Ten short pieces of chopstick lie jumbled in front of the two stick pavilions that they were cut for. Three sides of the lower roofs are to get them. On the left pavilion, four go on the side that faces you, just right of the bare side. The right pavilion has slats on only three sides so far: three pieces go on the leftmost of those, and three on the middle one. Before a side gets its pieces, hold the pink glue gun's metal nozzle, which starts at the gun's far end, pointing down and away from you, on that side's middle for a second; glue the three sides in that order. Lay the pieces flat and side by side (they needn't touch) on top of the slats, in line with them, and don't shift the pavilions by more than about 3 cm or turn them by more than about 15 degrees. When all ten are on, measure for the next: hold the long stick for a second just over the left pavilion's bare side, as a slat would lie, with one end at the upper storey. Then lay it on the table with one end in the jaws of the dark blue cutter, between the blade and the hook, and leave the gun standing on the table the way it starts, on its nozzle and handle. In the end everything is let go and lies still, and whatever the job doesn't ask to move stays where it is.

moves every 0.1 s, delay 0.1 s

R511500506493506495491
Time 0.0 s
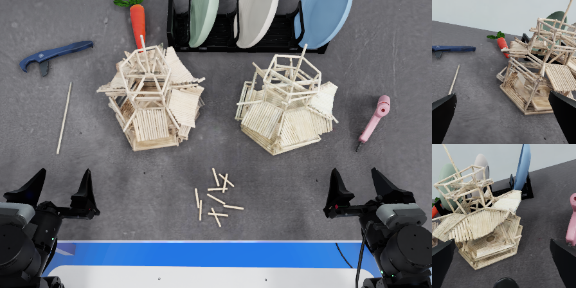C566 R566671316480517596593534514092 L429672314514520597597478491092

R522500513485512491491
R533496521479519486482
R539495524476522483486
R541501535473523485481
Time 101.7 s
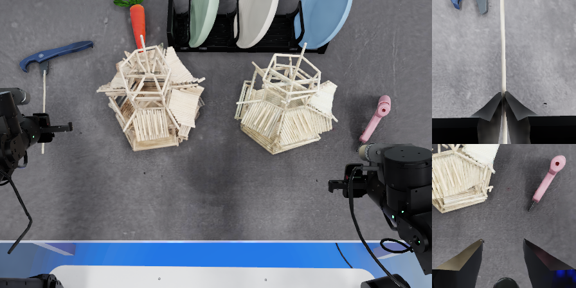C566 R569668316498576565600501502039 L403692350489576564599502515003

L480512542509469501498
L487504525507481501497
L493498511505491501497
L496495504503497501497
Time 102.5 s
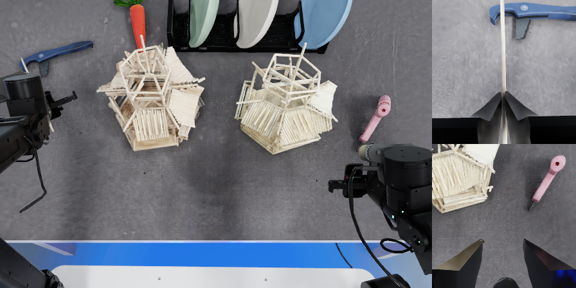C566 R569668316498576565600501502039 L397697362468571562589500546003

L499498501
hold
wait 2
L500508503492499496497
L500516507483499491497
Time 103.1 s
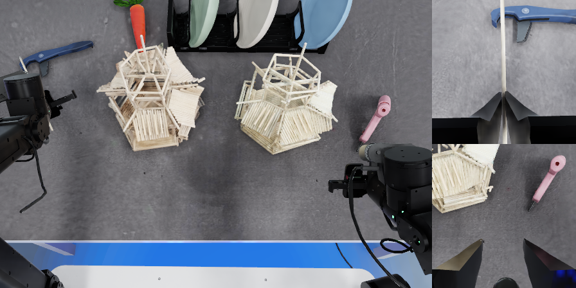C566 R569668316498576565600501502039 L397697362467570563589501546003

L501524504480499489497
L502529499480499490497
L502526497487500494497
L501522497493500496497
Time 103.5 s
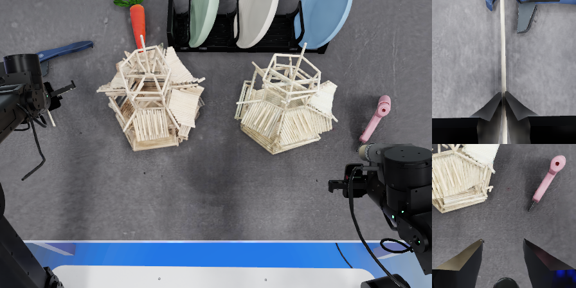C566 R569668316498576565600501502039 L396704366474585546588501548003

L501513497497500498497
L501506499
L501501500500500499514
L501501500500500499509
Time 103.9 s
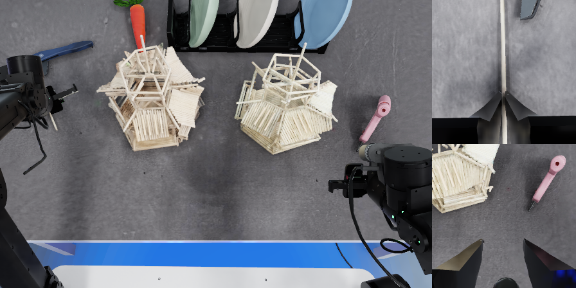C566 R569668316498576565600501502039 L396708366476587543588501548003

L501502499499500499506
L501502499
L501502499
L501502498
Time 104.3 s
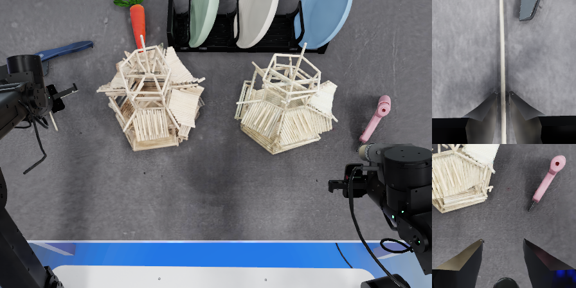C566 R569668316498576565600501502039 L396708366476587543588500548012

L501488497500500500500
L501474496
L503463482507504503512
L505461467512507505512
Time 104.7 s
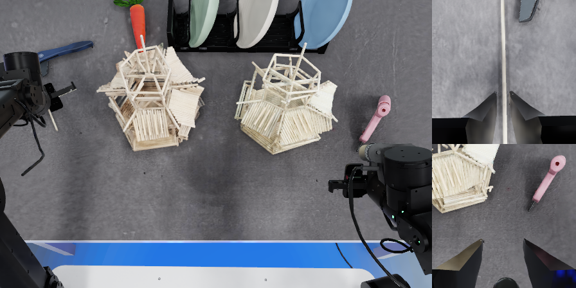C566 R569668316498576565600501502039 L397703364476587544588500548015

L507463457515509506517
L506462458518510507511
L507462457519511507515
L507461457519511508510
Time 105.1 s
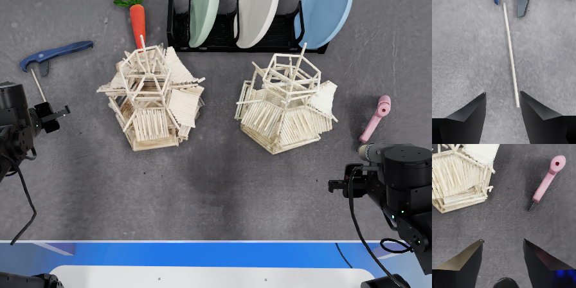C566 R569668316498576565600501502039 L400689347476576561592498539035

L507465461517510507513
L506469465515509507508
L504482480509506504500
L503492493503503502500
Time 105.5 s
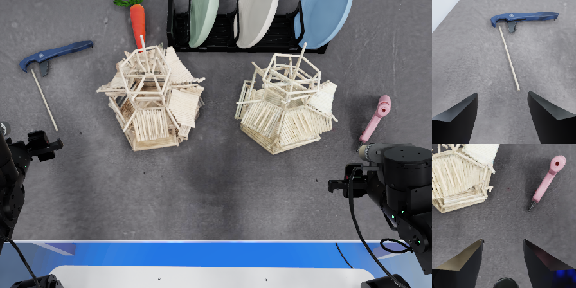C566 R569668316498576565600501502039 L402677332478559577596499529049

L502498499
hold
L500497500
L500497501
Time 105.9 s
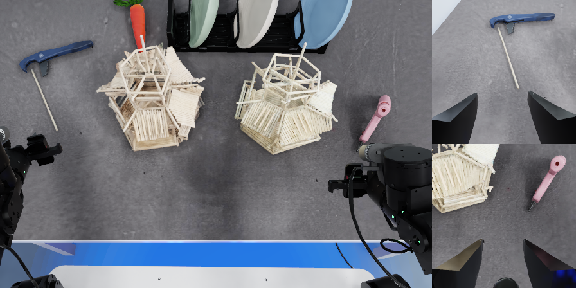C566 R569668316498576565600501502039 L403677331478559578596499528049

L500498501
L500498501
L500498501
hold
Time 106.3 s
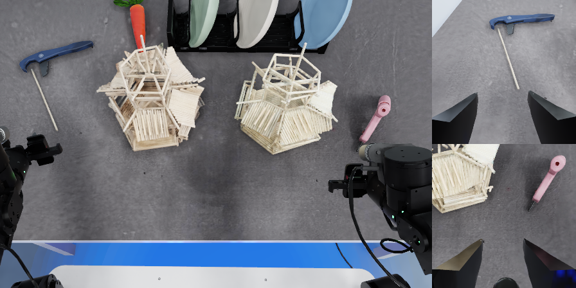C566 R569668316498576565600501502039 L403676331478559578596500527050

hold
hold
hold
hold
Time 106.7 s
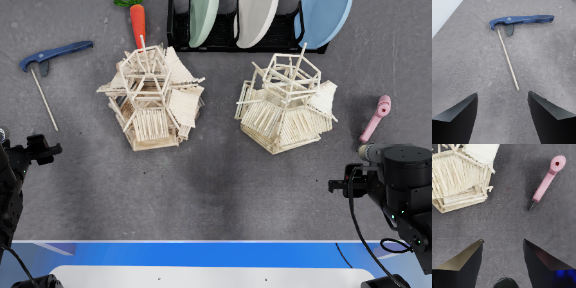C566 R569668316498576565600501502039 L403676331478559578596500527050

hold
hold
hold
hold
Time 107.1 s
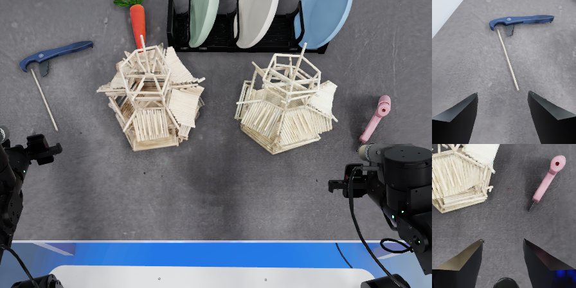C566 R569668316498576565600501502039 L403676331478558578596500527050

hold
hold
hold
hold
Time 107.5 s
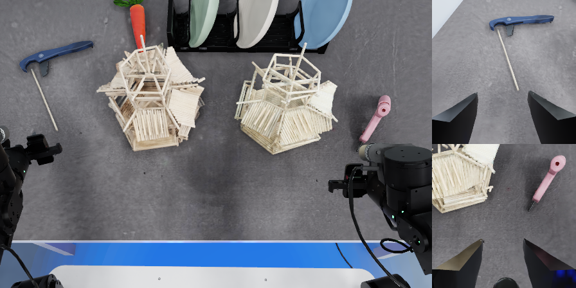C566 R569668316498576565600501502039 L403676331478558578596500527050

done
